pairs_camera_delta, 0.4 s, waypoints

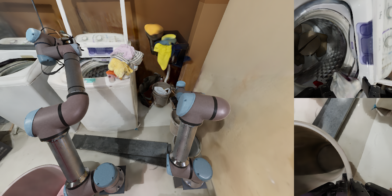R 305 112 1154, 4 76 65, -37 -59 72, 6. L -523 -352 894, 34 -3 94, 15 -98 -9, 61. Camera 1420, 1 -68 -73

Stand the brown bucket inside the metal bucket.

R: position x=+86 y=+103 z=-79 rotation rx=-1.0 ry=-3.4 rz=-4.3 grip=-6 | L: position x=+0 y=+0 z=+0 grip=+1
